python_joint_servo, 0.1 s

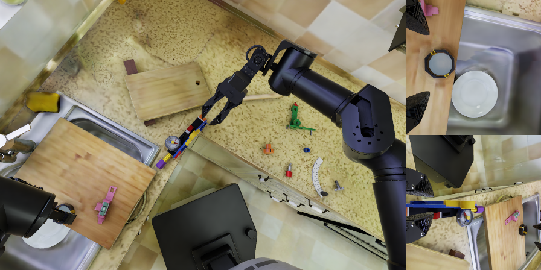R joints -88 -24 127 -41 -66 -34 78, 499 -95 120, -32 64 -70, 88 47 4, 25. L joints -118 48 -143 -89 -103 -69 27, 386 441 86, -20 17 -96, 66 75 -1, 89. Camera 363 79 799, 13 -20 -97, -36 -92 14
right.servo_j([-1.532, -0.412, 2.215, -0.707, -1.154, -0.599, 1.359])
right.gripper.move(0.025)
left.servo_j([-2.063, 0.840, -2.494, -1.559, -1.804, -1.199, 0.475])
left.gripper.move(0.089)

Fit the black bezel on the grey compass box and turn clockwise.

right.gripper.move(0.026)
left.servo_j([-2.062, 0.843, -2.495, -1.560, -1.805, -1.196, 0.474])
left.gripper.move(0.088)
